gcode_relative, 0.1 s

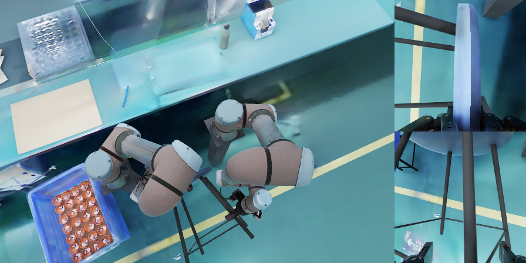R -405 -171 607, -5 35 -93, 19 -91 -36, 88. L -149 -21 574, 1 -18 -98, 100 10 0, 31. Camera -340 4 1962, 30 -13 -95, -40 -92 0

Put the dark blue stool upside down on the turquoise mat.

T1 G91 G1 X-24.1 Y-27.7 Z23.8 A0.9 B3.8 C4.0 S87.5
T2 G91 G1 X0.0 Y0.0 Z0.0 A0.0 B0.0 C0.0 S0.0
